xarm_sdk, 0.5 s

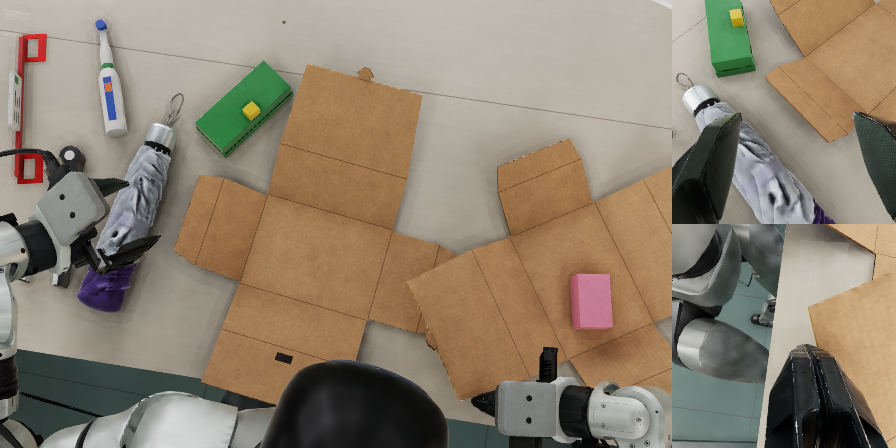R 122 -125 70, -16 69 -71, 96 27 5, 0. L 187 288 126, 64 -50 -58, -62 -78 0, 65. Camera 77 26 922, 21 7 -98, 33 -95 0
right.set_servo_cartesian([122.2, -125.0, 70.0, 175.8, -44.6, 108.8])
right.set_gripper_position(0)
left.set_servo_cartesian([186.6, 288.2, 125.9, -179.7, -54.3, -38.7])
left.set_gripper_position(670)

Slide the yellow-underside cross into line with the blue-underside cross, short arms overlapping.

right.set_servo_cartesian([162.0, -66.4, 63.2, 180.2, -45.8, 118.7])
left.set_servo_cartesian([186.6, 288.2, 125.9, -179.6, -54.4, -38.7])
left.set_gripper_position(678)
